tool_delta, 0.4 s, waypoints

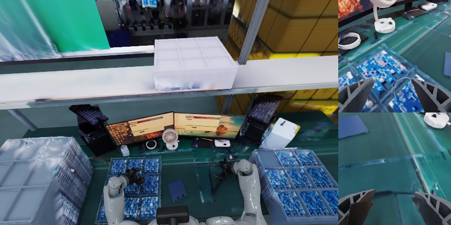R 312 1160 469, -64 73 24, 23 -12 97, 59. L -234 1126 448, 56 59 58, 72 -1 -69, 56. Camera 1248, -3 73 68, 100 4 0

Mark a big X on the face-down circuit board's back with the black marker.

R477485496528494469491 L508536511481500514490
